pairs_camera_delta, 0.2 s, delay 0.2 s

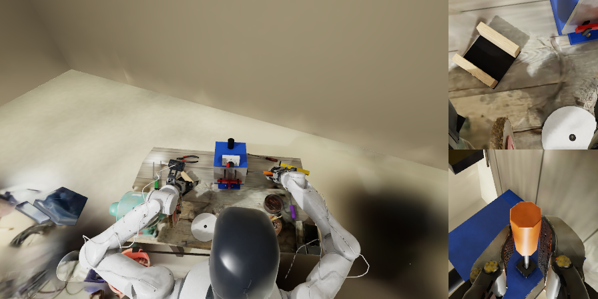R 279 144 1201, -31 -8 95, -4 100 8, 23. L -194 149 969, 16 -20 97, 98 16 -13, 120. Camera 1106, 2 -65 -76

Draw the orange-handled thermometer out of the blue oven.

R: position x=+49 y=+10 z=+0 rotation rx=-2.8 ry=+0.3 rz=-1.0 grip=-23
